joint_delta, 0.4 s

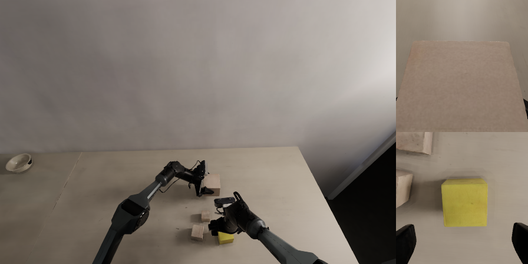R joints 33 83 -48 -1 54 24, 220 -176 123, 8 4 -100, 12 -99 -3, 95. L joints -32 151 -127 -59 58 89, 441 -120 90, -2 -80 -61, -100 1 2, 80. Camera -42 -63 950, 70 0 -71, -1 -100 -1

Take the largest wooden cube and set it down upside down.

R499505505488496498499 L497495507499479505459
